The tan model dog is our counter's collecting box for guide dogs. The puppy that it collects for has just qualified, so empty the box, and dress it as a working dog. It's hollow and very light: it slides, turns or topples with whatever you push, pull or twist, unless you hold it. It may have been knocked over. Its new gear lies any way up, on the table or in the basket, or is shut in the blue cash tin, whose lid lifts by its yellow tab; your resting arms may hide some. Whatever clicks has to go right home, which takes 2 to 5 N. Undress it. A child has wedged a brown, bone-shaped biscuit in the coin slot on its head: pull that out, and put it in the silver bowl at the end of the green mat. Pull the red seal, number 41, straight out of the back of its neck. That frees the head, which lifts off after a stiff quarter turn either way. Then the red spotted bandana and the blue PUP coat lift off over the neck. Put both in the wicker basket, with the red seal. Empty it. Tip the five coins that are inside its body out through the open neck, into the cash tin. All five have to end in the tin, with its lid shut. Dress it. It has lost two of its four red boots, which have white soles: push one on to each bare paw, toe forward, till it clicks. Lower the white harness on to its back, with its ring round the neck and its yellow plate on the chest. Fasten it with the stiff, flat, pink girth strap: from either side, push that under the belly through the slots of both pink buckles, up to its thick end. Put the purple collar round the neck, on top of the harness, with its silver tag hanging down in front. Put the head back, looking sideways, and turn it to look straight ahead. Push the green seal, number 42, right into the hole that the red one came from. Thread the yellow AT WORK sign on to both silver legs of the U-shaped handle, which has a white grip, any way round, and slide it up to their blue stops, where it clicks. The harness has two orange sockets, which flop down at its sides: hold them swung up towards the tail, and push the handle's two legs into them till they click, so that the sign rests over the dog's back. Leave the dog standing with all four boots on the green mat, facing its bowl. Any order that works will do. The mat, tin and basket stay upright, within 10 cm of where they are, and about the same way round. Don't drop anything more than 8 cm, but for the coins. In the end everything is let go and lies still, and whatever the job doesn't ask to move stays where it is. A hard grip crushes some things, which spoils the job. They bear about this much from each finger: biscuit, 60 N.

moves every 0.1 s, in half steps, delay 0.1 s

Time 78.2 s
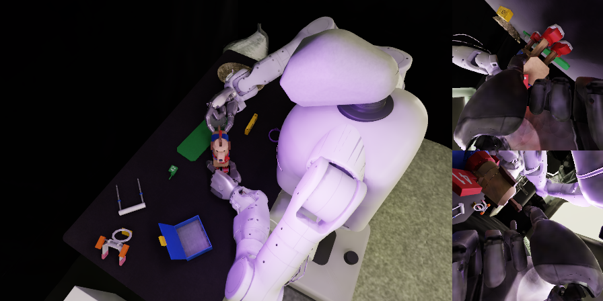C560 R496706391503536407600501504034e586666464 L497744377496549587400500495055e519687266

hold
hold
R500506481
R501512462
R501514460
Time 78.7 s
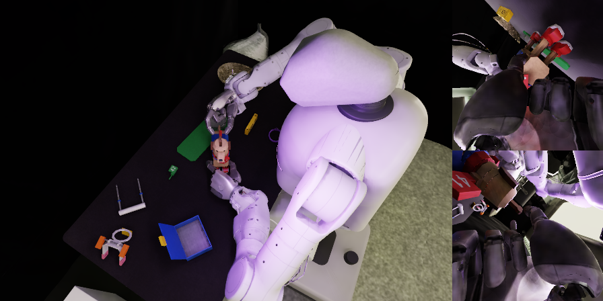C560 R496708388503536407600501504034e585667463 L497744377496549587400500495055e519687266

R500512465
R500506481499500498467e500520493
R501502495499500498467e505516497
hold
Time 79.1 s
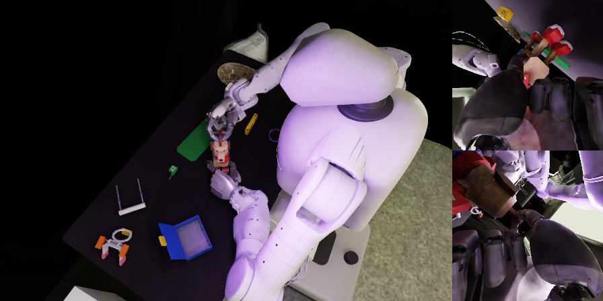C560 R496709383504535406600501504005e584670461 L497744377496549587400500495055e519687266

hold
hold
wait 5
R500490500
R500478500
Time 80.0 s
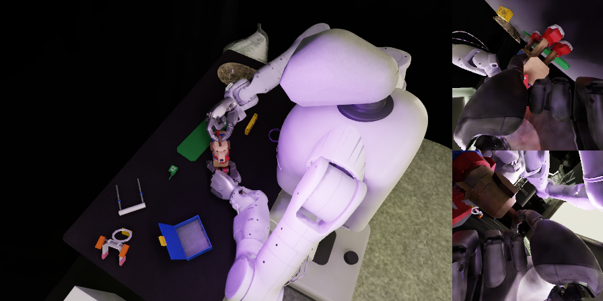C560 R497709383504536407600500504005e584670462 L497744378496549587400500496055e519687266

R498464501
R498456501 L499504498
R500474500
R502494499e504508500
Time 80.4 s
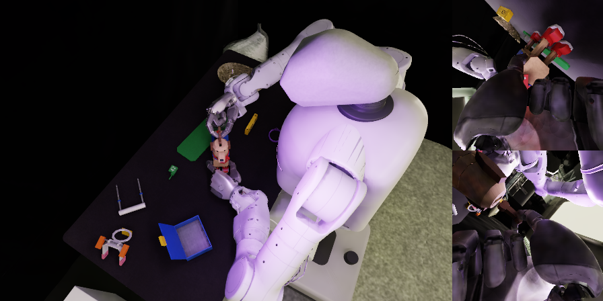C560 R496702383503536407600501504005e585668463 L497744377496549587400500495055e519687266

Re503510498
hold
hold
hold
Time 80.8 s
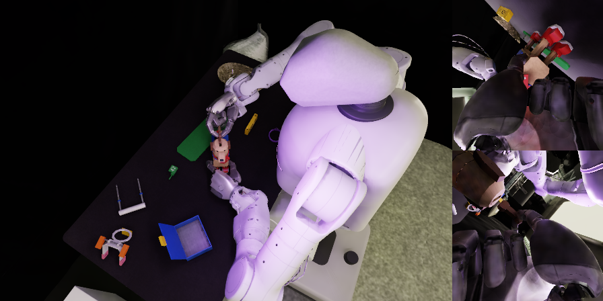C560 R496702383503536407600501504005e586667464 L497744377496549587400500495055e519687266

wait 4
R499498517509502504498
R496494533517504506498
R492500556532506507498
R492508572542508508498
R489526591549510512498
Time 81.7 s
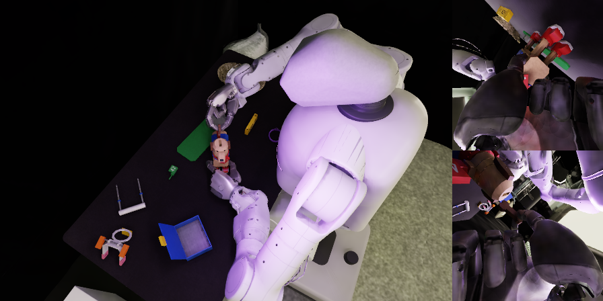C560 R495702394498555417600505501005e589662466 L497744377496549587400500495055e519687266

R488542600557512513498
R490558599555512514498
R490568592552510513498
R489578586548510511498
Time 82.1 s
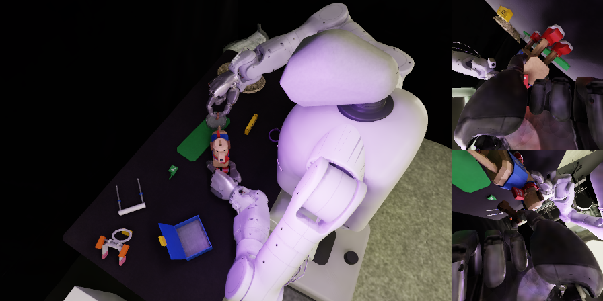C560 R493715415485584447599516498005e593656469 L497744377496549587400500495055e519687266

R490584581544510511498
R494590571540508509498
R492592565537508508498
R494580548527506507498
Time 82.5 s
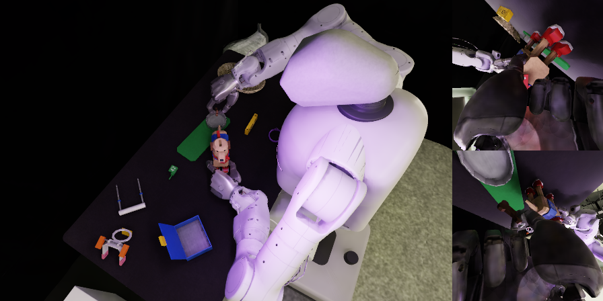C560 R491734432476594477597524497005e592658468 L497744377496549587400500495055e519687266

R496570535521504504498
R497562518511502503498
R499554503
R500546500
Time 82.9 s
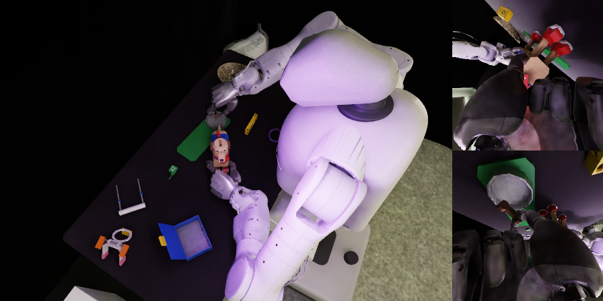C560 R491748437474596486596526498005e589663466 L497744377496549587400500495055e519687266

R500540500
R500522500
R501504497
R500500500
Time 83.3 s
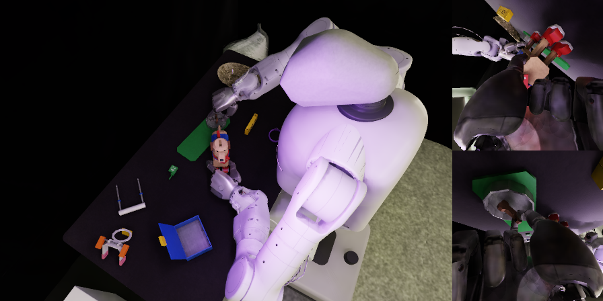C560 R491753436474596486597526498005e587667464 L497744377496549587400500495055e519687266

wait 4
R498500501500500500519
R498500501500500500519
R501500497500500500513
R502500499
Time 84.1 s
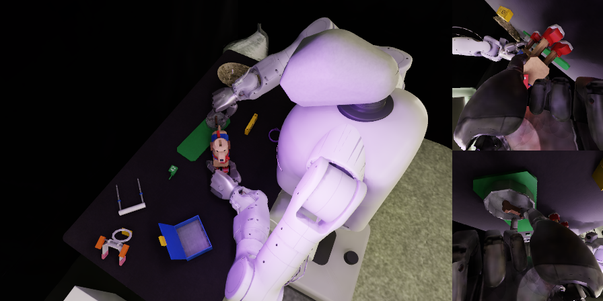C560 R491753436474595486596526498019e587667464 L497744377496549587400500495055e519687266

R499500503
hold
hold
R504484500
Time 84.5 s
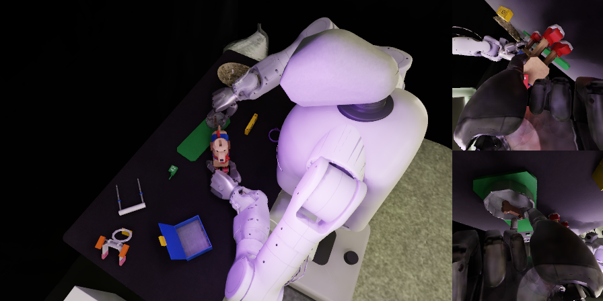C560 R491753437474596487596526498019e588666465 L497744377496549587400500495055e519687266

R508468502
R511460510
R512456512
R510462508
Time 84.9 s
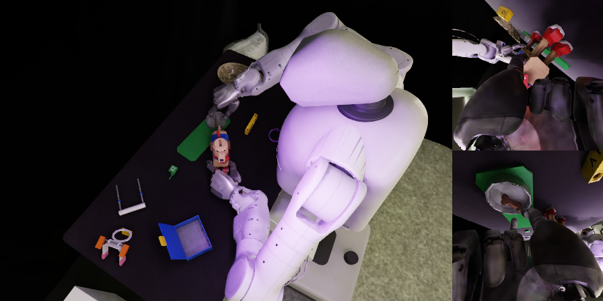C560 R493745438474596486596526498019e591662467 L497744377496549587400500495055e519687266

R509470507
R503484505
R499496503
hold
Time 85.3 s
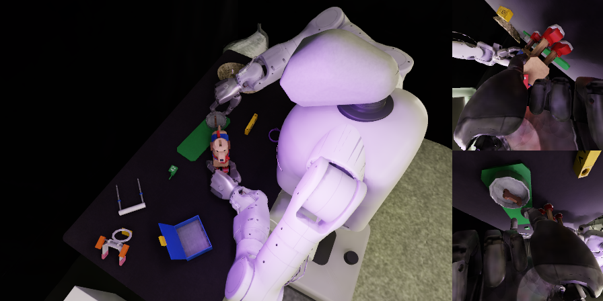C560 R494741438474595486596526498019e593659468 L497744377496549587400500495055e519687266

hold
R499482487501498497500
R500466472501498495500
R499462468501498495500
R500464465503496493500
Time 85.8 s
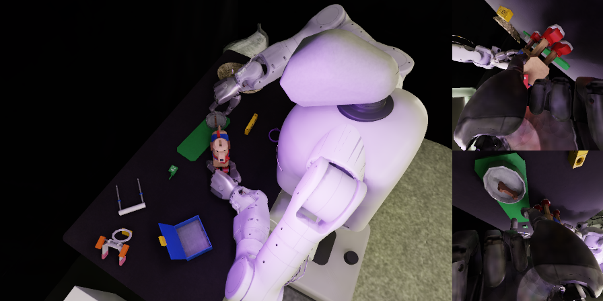C560 R494736433477596487597523500019e593657469 L497744377496549587400500495055e519687266

R500466465502496492500
R497466464500496493500
R498470466501496495507
R500472465501496495507
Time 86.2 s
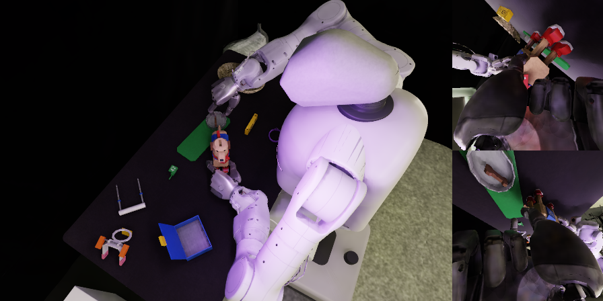C560 R494728425483598487598518503022e591653468 L497744377496549587400500495055e519687266

R499474463500496493506
R499476463502496492500
R499480463502496492505
R499482463500496493500
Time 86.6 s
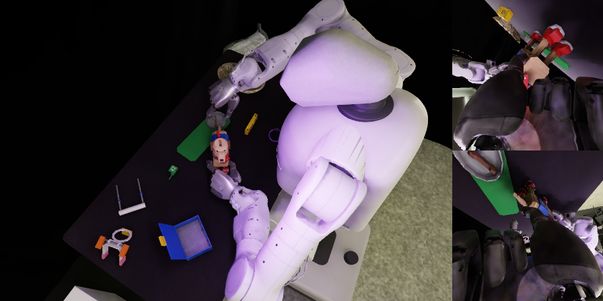C560 R494723417489599488599512506029e587650467 L497744377496549587400500495055e519687266

R499484463501496495506
R499486463503496493505
R500488453501496490500
R499490444503494489500
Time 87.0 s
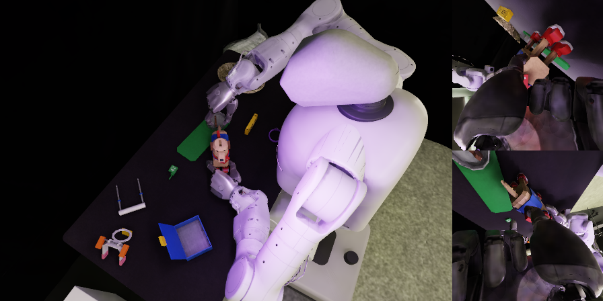C560 R494720409496599488599505509034e582648465 L497744377496549587400500495055e519687266

R500494449504494491500
R499498459502496492500
R499502479
R500500496
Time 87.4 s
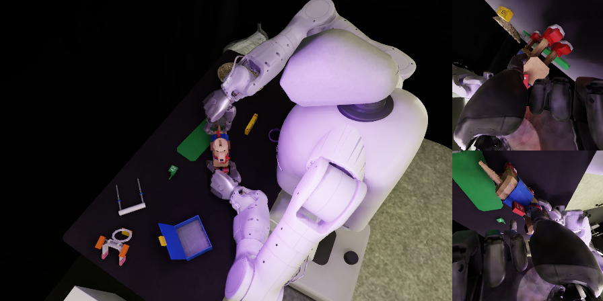C560 R494720400502599490599499513034e577648462 L497744377496549587400500495055e519687266

hold
hold
R500520500503498501500
R501540502505494501500
R502542496
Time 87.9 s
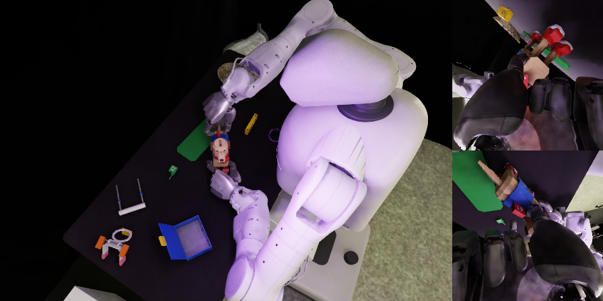C560 R494724400502600492599500515034e576649461 L497744377496549587400500495055e519687266

R501536495
R501520497500500500465
R500504500500500500465
R498500501500500500493
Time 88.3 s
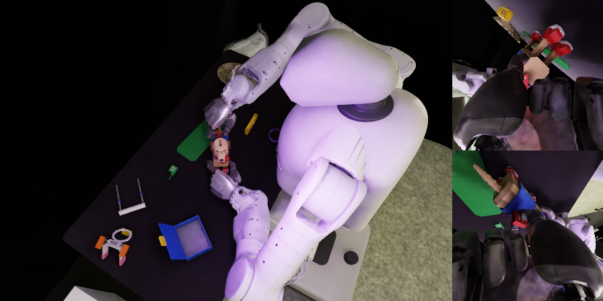C560 R494728400502600492599500515008e574651460 L497744378496549587400500496055e519687266

R500500500500500500495
R500500500500500500495
R500500500500500500495
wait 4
R500500507
R499500514
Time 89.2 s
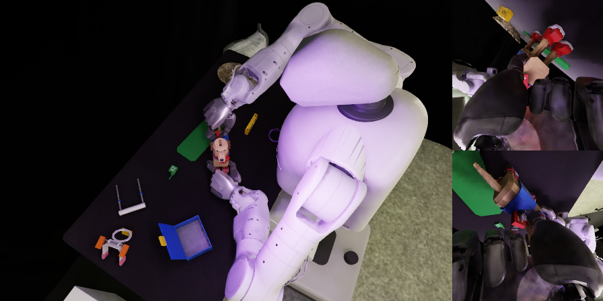C560 R494728400502600492599499515008e575651461 L497744378496549587400500495055e519687266

R498500524
R496502533
R496500533
R499500529
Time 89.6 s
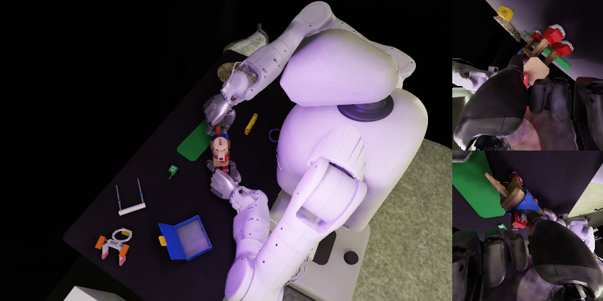C560 R494729406502600492599499515008e576650462 L497744378496549587400500495055e519687266

R500500516
hold
hold
hold
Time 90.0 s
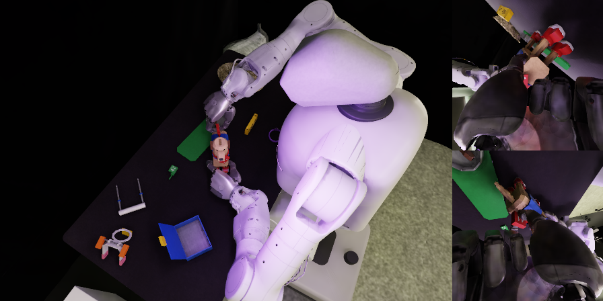C560 R494729408502600492599499515008e579650463 L497744378496549587400500495055e519687266

R506502517501506502495
R513506537501510502495
R523512566503516501495
R530514585503522501495
R535516601502528503495
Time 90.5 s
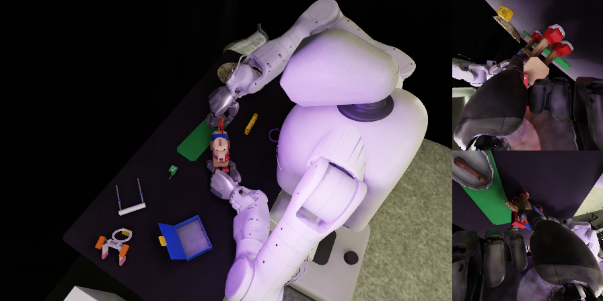C560 R499731421500600494600500503008e586650467 L497744378496549587400500495055e519687266

R538518610502530503495
R540520614504530502495
R540520614504530502495
R540520614504530502495
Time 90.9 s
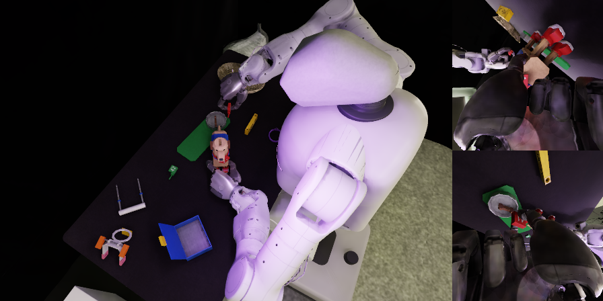C560 R507735445497600496598502481008e601651471 L497744378496549587400500495055e519687266

R541520615504530502495
R542520613502530503495
R542520613502530503495
R542520613503532501495
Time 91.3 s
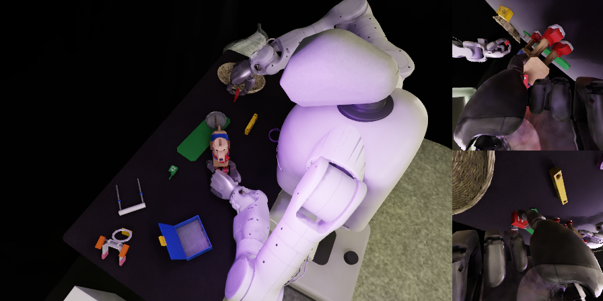C560 R516739469494600499591505460008e612652473 L497744378496549587400500495055e519687266

R542520613503530501495
R537518604504528502495
R534516592502526503495
R525516569501518502495
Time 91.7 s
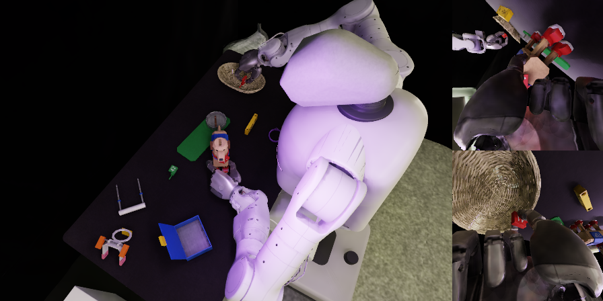C560 R524743492493600503580508441008e616653473 L497744378496549587400500495055e519687266

R518520550500512500495
R508534525500506500495
R503548505
R501548497
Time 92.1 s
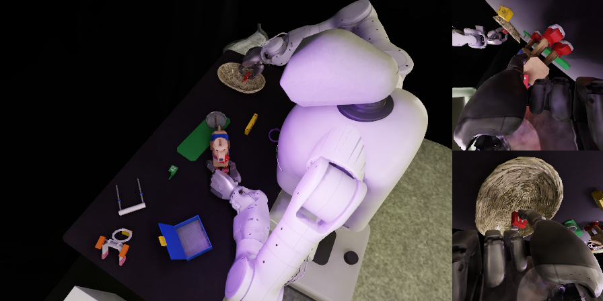C560 R527750499493600504577508437008e615656472 L497744378496549587400500495055e519687266

R499542498
R499522498
R499504498
hold
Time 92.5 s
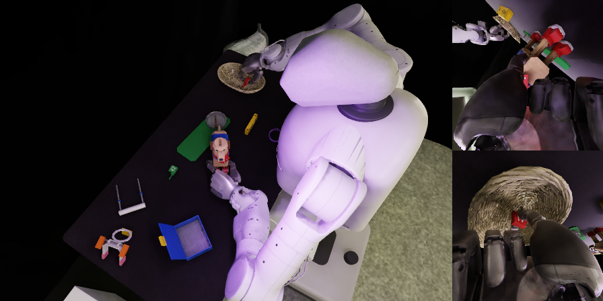C560 R527756499493600504577508437008e612659472 L497744378496549587400500495055e519687266

hold
R500500500500502500519
R499500498500502500519
R501478497500500500514
R503458498
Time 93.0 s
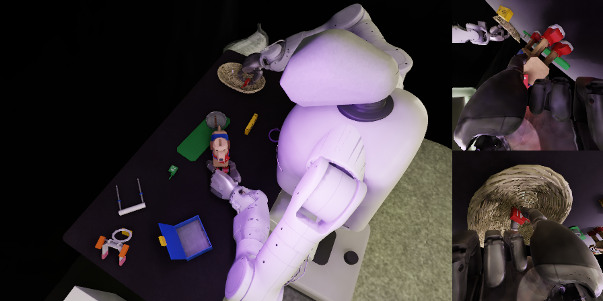C560 R527754498493600503577507437022e614657472 L497744378496549587400500495055e519687266

R501448497
R499444494
R493464488501500502495
R487484482501500502495
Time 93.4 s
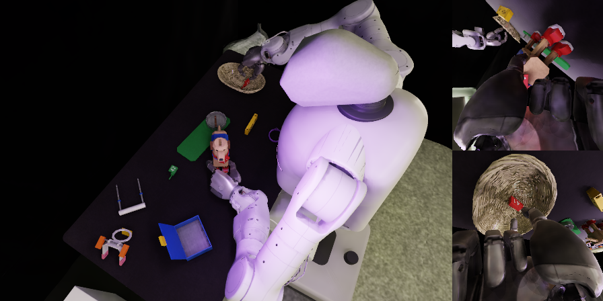C560 R526744496492600503577508437022e617654472 L497744378496549587400500495055e519687266

R482494478500500500488
R481496476500502500490
R479484457499496498500
R476474437499490498500
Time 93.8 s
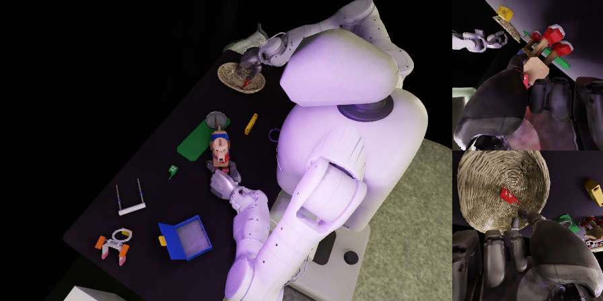C560 R522742489493600503578507438008e617653473 L497744378496549587400500495055e519687266

R480468435502488499500
R484468438502488499500
R488476453500492500500
R493486469500494500500
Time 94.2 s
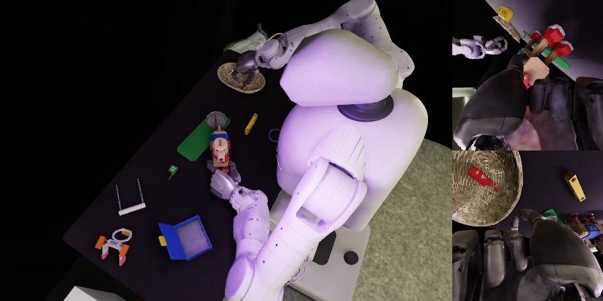C560 R518735476493600502583507445008e616651473 L497744378496549587400500495055e519687266

R493486469499494498500
R490482464499494498500
R490486468500494500512
R496490477502496499512
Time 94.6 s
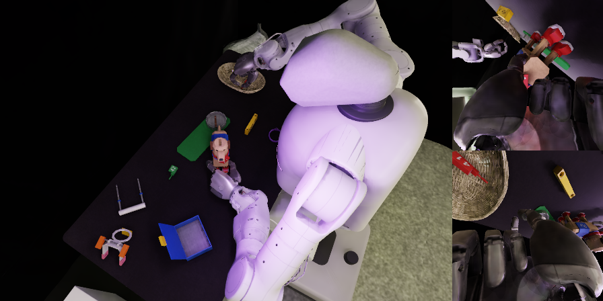C560 R517732469494600501586506449012e616650473 L497744378496549587400500495055e519687266

R495488473502494499506
R491484466500492500500
R491486470500494500509
R494490474500496500509
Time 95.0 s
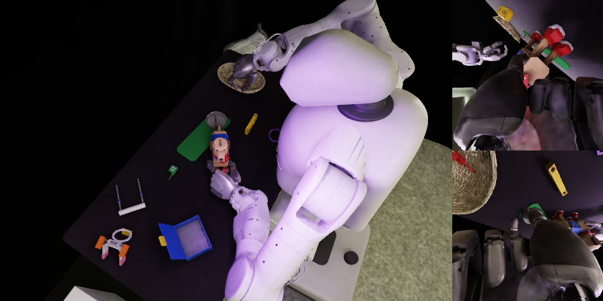C560 R515729463494600501588506454021e614649473 L497744378496549587400500495055e519687266

R492490472500496500508
R493488469500494500505
R493488469499494498508
R491488470501494497507
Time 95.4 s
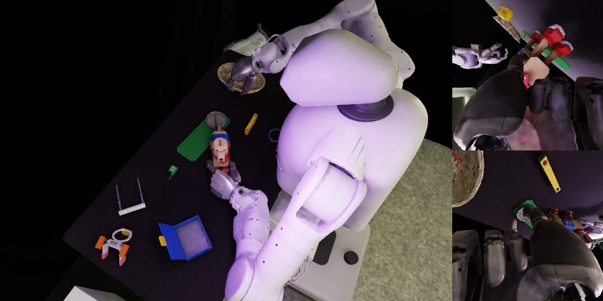C560 R514727457494600500590505457031e613649473 L497744378496549587400500495055e519687266

R492488472502494499510
R494490474500496500508
R493490469500494500506
R493488465500494500500
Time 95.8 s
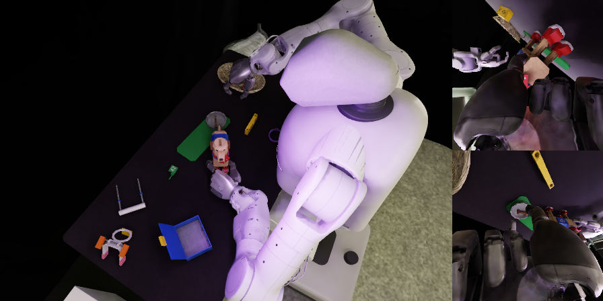C560 R512725450495600500592505462041e610648473 L497744378496549587400500495055e519687266

R492490472500496500510
R494492478500496500510
R493490469500494500505
R492488463501492497500
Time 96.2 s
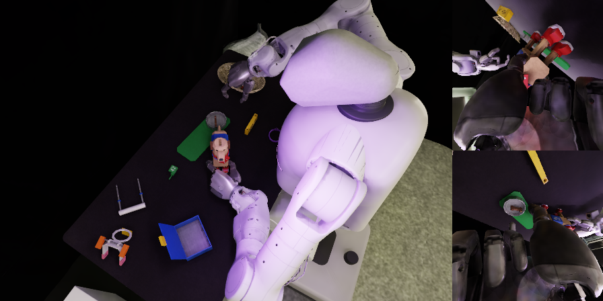C560 R510723444495600500594505466051e608647472 L497744378496549587400500495055e519687266

R493490469501494497510
R494492478500496500510
R492492472500494500505
R491490461500492500500
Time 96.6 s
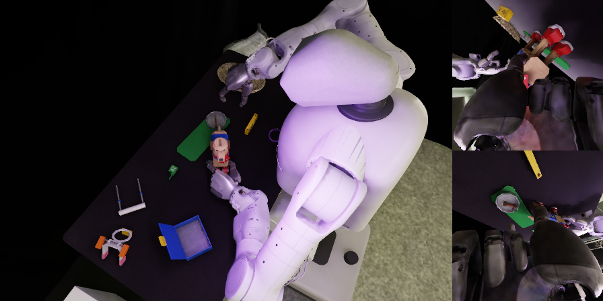C560 R509721437496600500595504470060e604647472 L497744378496549587400500495055e519687266

R492492467500494500509
R496494477500496500509
R495492473500496500505
R492490463501494497500
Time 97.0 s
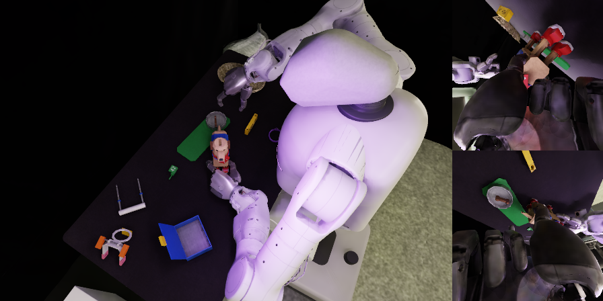C560 R507719431496600499597504474068e601646471 L497744378496549587400500495055e519687266

R492492467501494497510
R493494476500494500510
R494494474500494500507
R493492465500494500500
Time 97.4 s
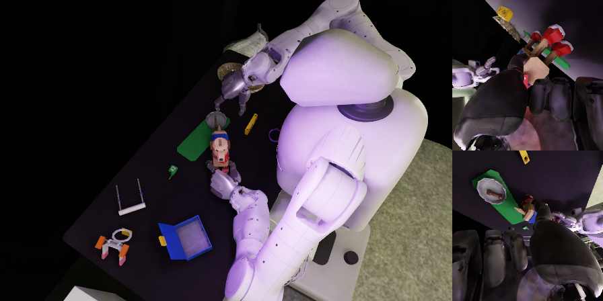C560 R506717424497600499598503479078e596646470 L497744378496549587400500495055e519687266

R492492467500494500508
R492494472500494500507
R494494471500494500510
R494494471502494499507
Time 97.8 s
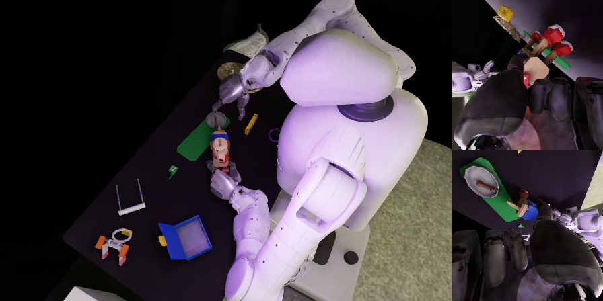C560 R504716417497600498599503484088e592646469 L497744378496549587400500495055e519687266

R493494465501494497500
R489492458499492498500
R484490435500486500500
R481488414499482498500
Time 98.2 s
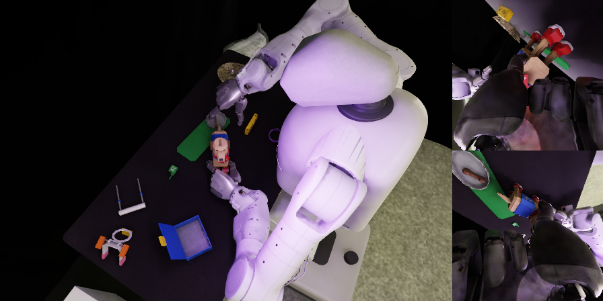C560 R501714407498600498600502492091e585645466 L497744378496549587400500495055e519687266

R479490415499484498500
R482494422499486498500
R488496442502488499500
R491498458502490499500e468486477
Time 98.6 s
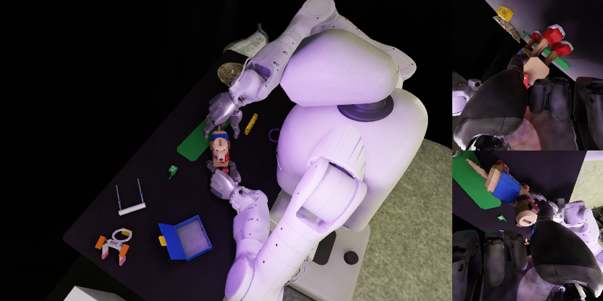C560 R498712391500600498600500503091e574645460 L497744378496549587400500495055e519687266

R495500480e483488487
R499500494
hold
hold
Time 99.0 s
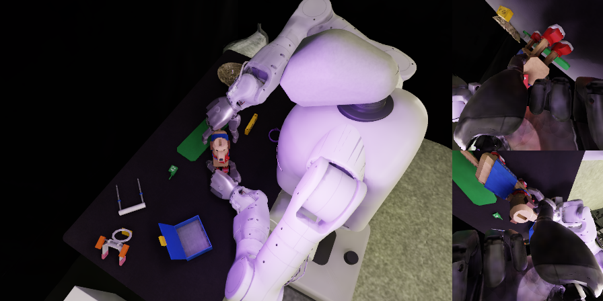C560 R497712388500600498600500505091e571644458 L497744378496549587400500495055e519687266

R500512500500498500500
R499524498499494498500
R499530498501494497500
R500532500
R502528499
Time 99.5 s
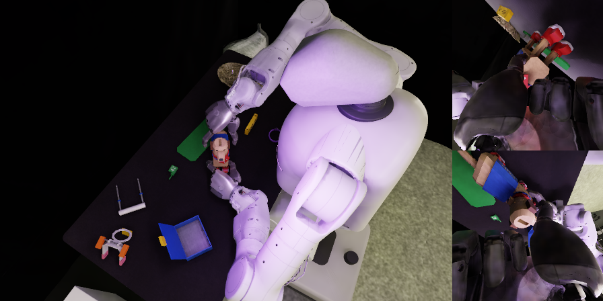C560 R497718388501600498600499508091e570646457 L497744378496549587400500495055e519687266

R501522497
R499512498500500500461
R500502500500500500461
R500500500500500500485
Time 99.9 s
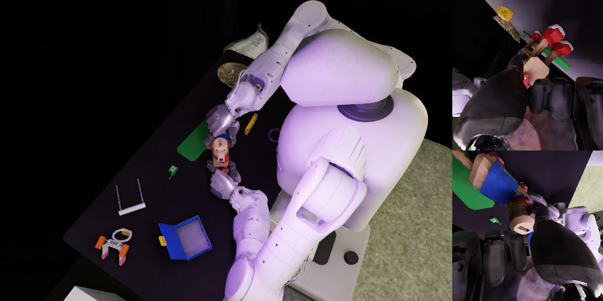C560 R497721388502600498600499508069e570647457 L497744378496549587400500495055e519687266

R498500501501500502487
R498500501501500502487
R498500501500500500487
hold
